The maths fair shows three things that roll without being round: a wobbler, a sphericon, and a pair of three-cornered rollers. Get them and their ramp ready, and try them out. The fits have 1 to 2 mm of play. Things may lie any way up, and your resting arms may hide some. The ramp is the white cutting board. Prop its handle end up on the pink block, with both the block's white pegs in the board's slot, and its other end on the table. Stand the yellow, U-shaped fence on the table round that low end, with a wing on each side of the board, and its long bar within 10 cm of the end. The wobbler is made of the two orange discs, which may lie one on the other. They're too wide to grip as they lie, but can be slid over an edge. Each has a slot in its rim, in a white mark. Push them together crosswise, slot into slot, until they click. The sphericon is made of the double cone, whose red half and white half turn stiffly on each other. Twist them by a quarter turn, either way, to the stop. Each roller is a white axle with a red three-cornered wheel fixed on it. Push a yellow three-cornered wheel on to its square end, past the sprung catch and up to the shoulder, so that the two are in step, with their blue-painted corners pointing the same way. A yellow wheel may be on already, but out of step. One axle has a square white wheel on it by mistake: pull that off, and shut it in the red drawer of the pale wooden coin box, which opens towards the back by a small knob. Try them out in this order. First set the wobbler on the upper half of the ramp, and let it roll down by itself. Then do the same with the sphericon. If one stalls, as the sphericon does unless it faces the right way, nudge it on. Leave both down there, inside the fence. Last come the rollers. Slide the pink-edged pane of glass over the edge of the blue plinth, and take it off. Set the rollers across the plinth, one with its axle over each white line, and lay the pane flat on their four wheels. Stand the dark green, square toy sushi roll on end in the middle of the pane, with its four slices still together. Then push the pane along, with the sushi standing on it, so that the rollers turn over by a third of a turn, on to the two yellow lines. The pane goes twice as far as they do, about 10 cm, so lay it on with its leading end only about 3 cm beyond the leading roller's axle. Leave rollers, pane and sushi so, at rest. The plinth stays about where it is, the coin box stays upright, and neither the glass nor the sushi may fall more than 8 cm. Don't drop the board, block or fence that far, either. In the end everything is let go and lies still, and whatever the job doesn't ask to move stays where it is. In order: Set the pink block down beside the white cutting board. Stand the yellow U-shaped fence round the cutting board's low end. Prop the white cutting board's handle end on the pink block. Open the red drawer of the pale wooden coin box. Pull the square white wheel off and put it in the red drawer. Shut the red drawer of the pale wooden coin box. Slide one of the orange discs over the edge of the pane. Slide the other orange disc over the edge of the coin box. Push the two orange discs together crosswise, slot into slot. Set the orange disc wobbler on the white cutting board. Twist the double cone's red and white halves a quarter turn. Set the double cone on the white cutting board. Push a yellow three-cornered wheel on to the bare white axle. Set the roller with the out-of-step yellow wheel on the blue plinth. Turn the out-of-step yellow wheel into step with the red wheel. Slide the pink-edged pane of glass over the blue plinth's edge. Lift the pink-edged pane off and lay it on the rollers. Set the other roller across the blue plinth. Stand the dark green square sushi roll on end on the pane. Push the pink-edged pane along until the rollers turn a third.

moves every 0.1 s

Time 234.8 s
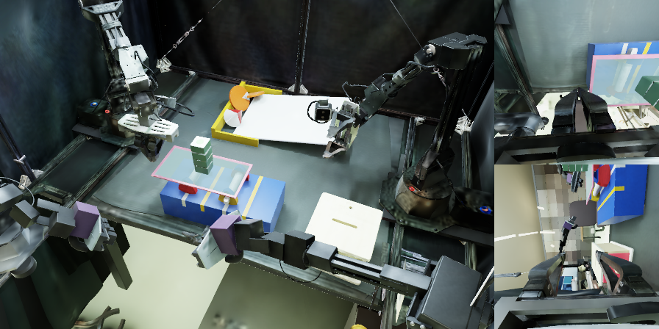C544 R551654430434500425502600498062 L440669430500600499595499470000

L510503500
L511500499
L510500499
L512500498
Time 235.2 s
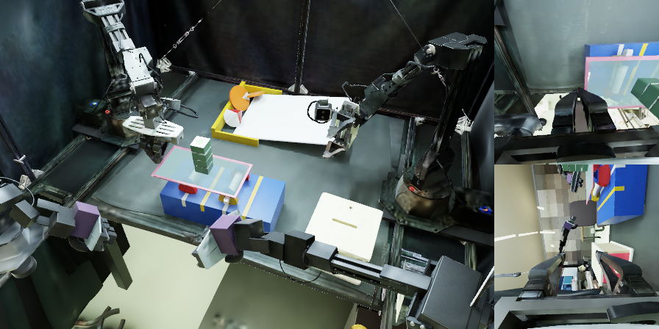C544 R551654430434500425502600498062 L443670429500600499595499470000

L513499498
L513499498
L513499498
L514499498
